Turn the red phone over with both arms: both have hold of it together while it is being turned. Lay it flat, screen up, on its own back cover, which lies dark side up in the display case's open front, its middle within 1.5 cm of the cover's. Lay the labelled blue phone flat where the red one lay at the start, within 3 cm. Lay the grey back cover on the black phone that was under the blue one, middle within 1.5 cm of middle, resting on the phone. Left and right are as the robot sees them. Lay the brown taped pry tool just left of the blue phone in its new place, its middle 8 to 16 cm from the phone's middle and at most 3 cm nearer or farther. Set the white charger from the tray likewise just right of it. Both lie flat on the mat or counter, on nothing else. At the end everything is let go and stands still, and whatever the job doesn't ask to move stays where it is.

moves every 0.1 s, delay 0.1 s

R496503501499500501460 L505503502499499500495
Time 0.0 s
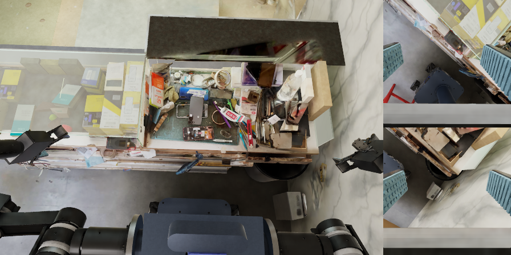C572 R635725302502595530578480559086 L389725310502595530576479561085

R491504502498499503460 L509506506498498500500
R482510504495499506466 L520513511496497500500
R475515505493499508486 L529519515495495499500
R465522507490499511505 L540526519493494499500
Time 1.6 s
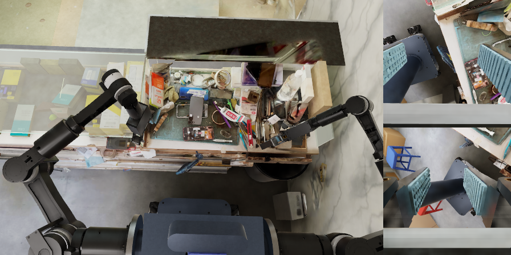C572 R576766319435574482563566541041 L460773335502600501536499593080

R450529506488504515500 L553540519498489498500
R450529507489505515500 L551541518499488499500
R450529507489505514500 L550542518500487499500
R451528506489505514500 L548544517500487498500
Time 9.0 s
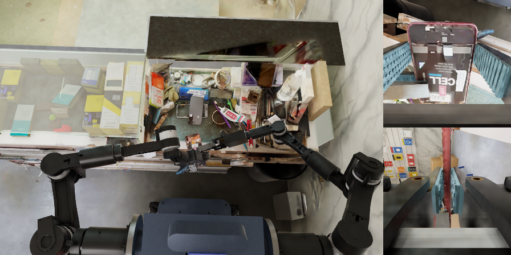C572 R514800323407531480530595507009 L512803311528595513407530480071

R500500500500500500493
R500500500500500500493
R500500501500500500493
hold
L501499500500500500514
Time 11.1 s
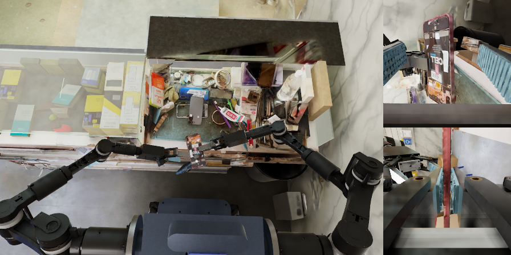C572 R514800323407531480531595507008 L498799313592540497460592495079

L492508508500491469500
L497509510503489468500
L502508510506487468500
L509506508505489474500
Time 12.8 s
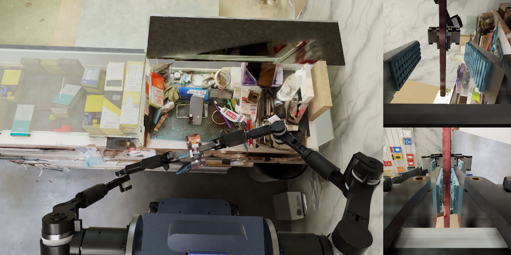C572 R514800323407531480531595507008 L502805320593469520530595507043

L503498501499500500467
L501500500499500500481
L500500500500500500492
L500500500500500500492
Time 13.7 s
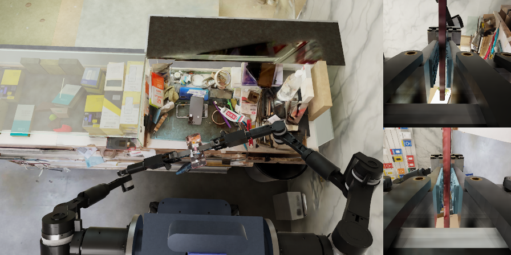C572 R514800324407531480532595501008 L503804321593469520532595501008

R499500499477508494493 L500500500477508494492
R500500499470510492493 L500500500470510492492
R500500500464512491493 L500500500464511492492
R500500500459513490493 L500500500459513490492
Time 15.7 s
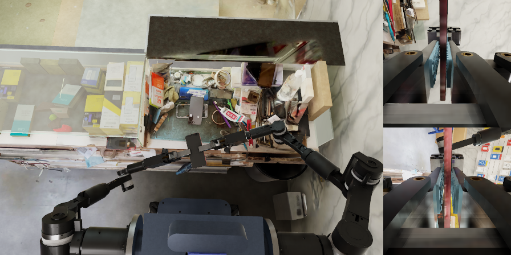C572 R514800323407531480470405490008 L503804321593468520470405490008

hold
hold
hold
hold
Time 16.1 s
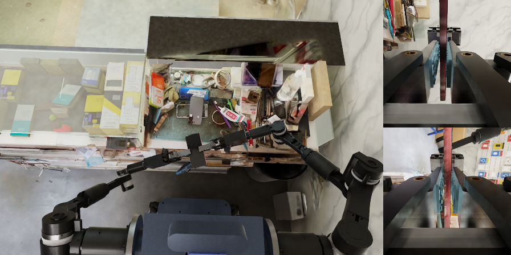C572 R514800323407531480469405494008 L503804321593469520469405494008

R500500500500500500540
R500500500500500500540
R506498501500500500537
R511496502500500500517
R519494505503498499500 L496501497500498500492
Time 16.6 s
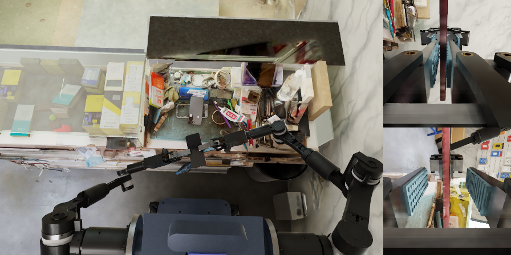C572 R515800323407531480469405494047 L503804321593469520469405494008

R524492507506496498500 L492502494500496501492
R529492509512490495500 L481505489498492502492
R533492510517486492500 L471506485497488502492
R536492513520484490500 L458508482495483503492
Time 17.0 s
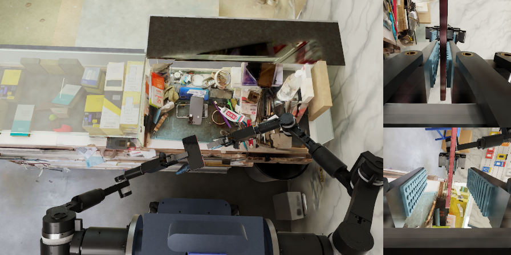C572 R527797326412539475465409479049 L498805318591470528472404492008

R539493515521482489500 L450508480494480503492
R539495518520482488500 L445509480494480503492
R539495518520482488500 L445508481494479503492
R539495519520481488500 L444508483494478504492
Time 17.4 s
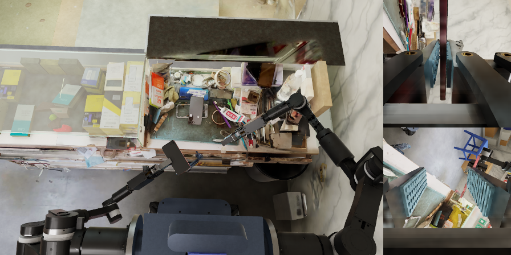C572 R543795331428562468461426445049 L477808311580477555479403491008

R540496520519481488500 L444508484494478503492
R540496520518481488500 L445508486495478503492
R540496520517481487500 L446508487494478504492
R539497521516481487500 L446508491494477504492
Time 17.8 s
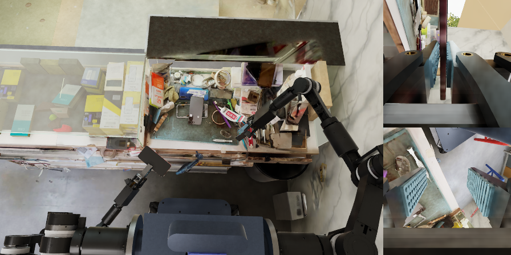C572 R561794339451582470470452418049 L454811306559486580487401492008

R539497522515480486500 L446509493494476503492
R539497523514479486500 L448510498494476503492
R538497523514479486500 L449512501494475504492
R538498524513479485500 L457512507495478503492
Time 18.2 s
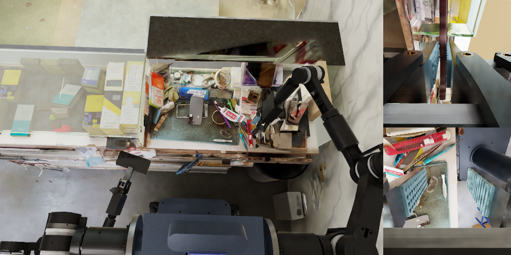C572 R578793347477595478490475404049 L431815305528496596496400497008

R538498524512478485500 L464511512496480502492
R536499523510478484500 L472511520498488502492
R536500523509477484500 L479510526499495500492
R533502522508476483500 L488510535
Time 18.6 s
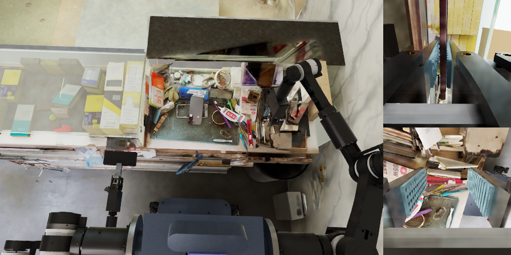C572 R594792357505599490518490402049 L418820311505502600499400502008

R531505521507476482500 L495509542
R523507516505479485500 L499505532
R516509511503483487500 L501502520
R509508506502488491500 L501501509
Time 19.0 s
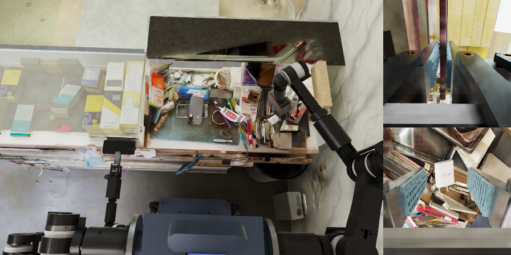C572 R606794364530595504547489412049 L415823325504502600500400502008

R503506502501492494500 L500500503
R501503501500496497500
hold
hold
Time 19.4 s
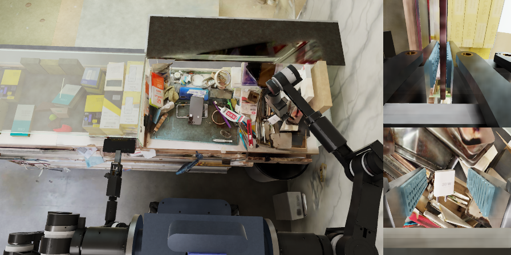C572 R608796365536593509554487417049 L415824326504502600500400502008

hold
hold
R499503499499501500500 L501503500
R498507499498502499500 L501506500
R496511498495504497500 L501510501
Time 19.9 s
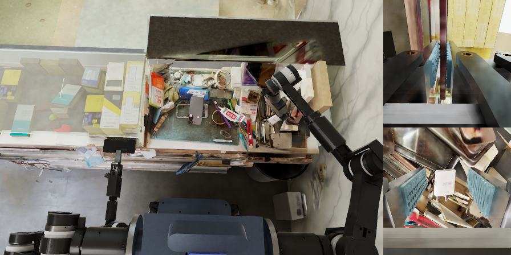C572 R607797365536593507554486417049 L415825326504502600500400502008

R494514498493506496500 L502513502
R493515498493506496500 L502510504
R495515497493506496500 L502506507
R496512497494505497500 L501503505
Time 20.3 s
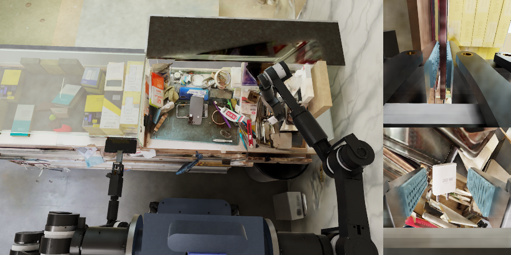C572 R606802365541591495546475415049 L416829327504502600500400502008

R496509498496503499500
R498512499
R499516499
R500515498
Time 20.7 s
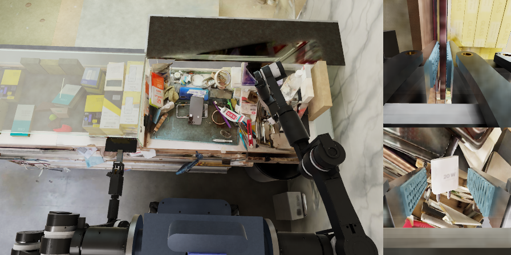C572 R606807364542590489542470414049 L416829328504502600500400502008

R502511499
R502508499
R501507499
R501504500
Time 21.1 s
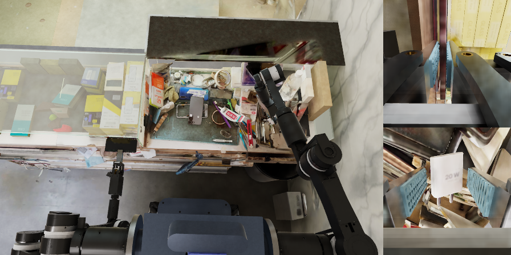C572 R606812364542590489542470414049 L416829328504502600500400502008

hold
hold
hold
hold
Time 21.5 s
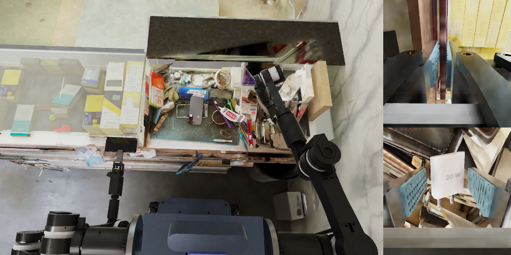C572 R606812364542590489542470414049 L416829328504502600500400502008

R500500500500501499460 L500500502
R500499500500501499460 L500500504
R499499500500500500462 L500500503
R500500500500500500462
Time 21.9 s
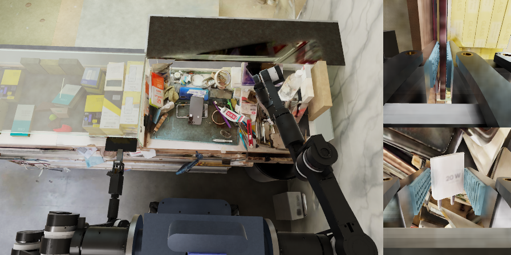C572 R606812363543590489541470414039 L416829329504502600500400502008

R500500500500500500462
hold
hold
hold
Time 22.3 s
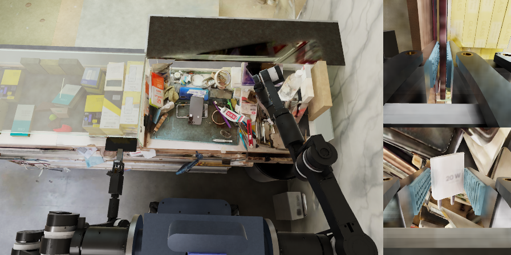C572 R606812363543590489541470414039 L416829329504502600500400502008

hold
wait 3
R500496500 L500500499500500500523
R500492500 L500500499500500500523
R495480498 L500500500500500500521
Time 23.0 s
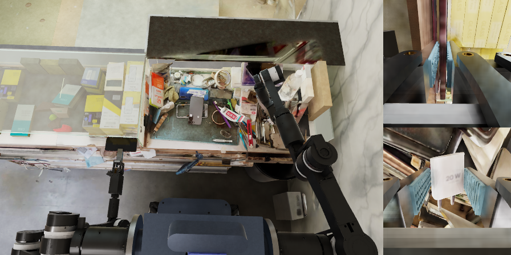C572 R606812363543590489542469414039 L416829329504502600500400502016

R490470497 L500500500500500500507
R487472498500496500490 L500500494
R483478498499493501490 L500500488
R476481496498484502490 L500500482499502502500
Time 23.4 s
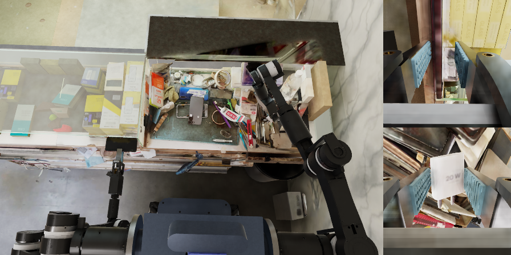C572 R601802363543590490545469416039 L416829328504502600500400502029

R470481496497477502490 L499500479497505503500
R467485495496473503490 L507499481494512506500
R463488495496471503490 L516497483492518509500
R462492494496470503490 L531493486492521509500
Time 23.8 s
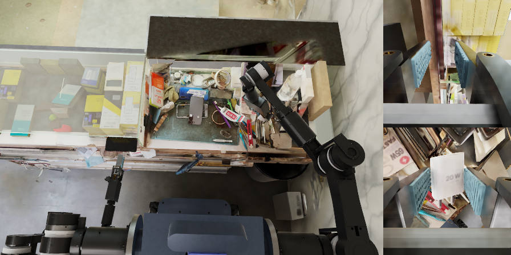C572 R588795361541591500572468439039 L419828320516508598506400507029

R461495494496470504490 L543489488493522509500
R461498494496470504490 L550487494495522509500
R461501494497470504490 L551487499497521508500
R461504494497470504490 L552487508499520508500
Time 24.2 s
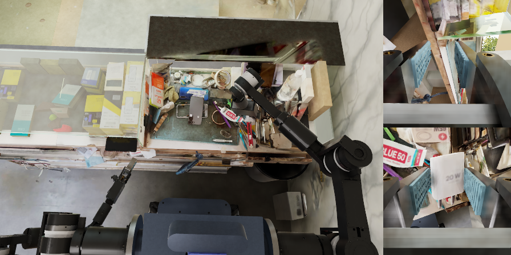C572 R571793359533594512593470480039 L438824316544520587522403511029

R462506494496470503490 L552487514500520508500
R462510494496471503490 L551487519502519508500
R462513494496471504490 L550487522503519509500
R463517493496471504490 L550487526503519511500
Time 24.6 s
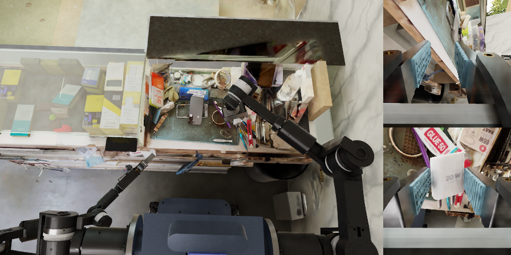C572 R555796358521596519594475524039 L460820321565526572536407502029

R464520493496471503490 L548488528503518512500
R466526494496472503490 L544489529503518515500
R467531494496473504490 L541490530502518517500
R475533495497480503490 L534489529500517521500
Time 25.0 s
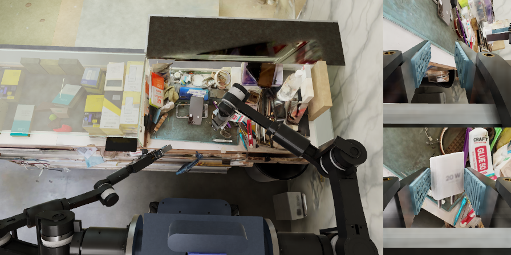C572 R540805356507598519575482564039 L479816331575538553552416486029

R481533495498486502490 L528489527500518525500
R487535496499493501490 L513487525498517527500
R492536498 L502486522496515529500
R496528498 L486491521496513530500
